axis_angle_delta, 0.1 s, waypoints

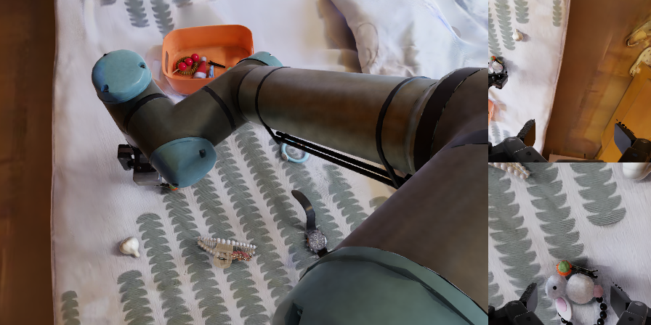R 492 24 45, -1 0 -100, 33 94 0, 82. L 375 321 430, 48 1 -88, 1 100 2, 88. Camera 144 3 760, 39 -17 -91, -39 -92 0

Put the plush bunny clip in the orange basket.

right position: -0.1 0.0 -0.4; rotation: -0.18 0.98 0.07 0.3; gripper: 8.2
left gripper: 8.8
